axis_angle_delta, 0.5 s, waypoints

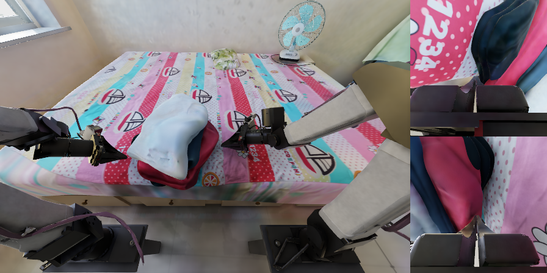R 311 -79 58, 34 84 -43, -14 -41 -90, 0. L 253 314 56, 43 -59 -69, 41 -55 73, 0. Camera -10 0 468, 66 0 -75, 0 -100 0

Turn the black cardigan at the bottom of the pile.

right position: 0.5 -0.9 -1.6; rotation: -0.51 0.55 -0.66 2.2
left position: -0.6 1.0 -0.4; rotation: 0.35 0.23 0.91 3.5
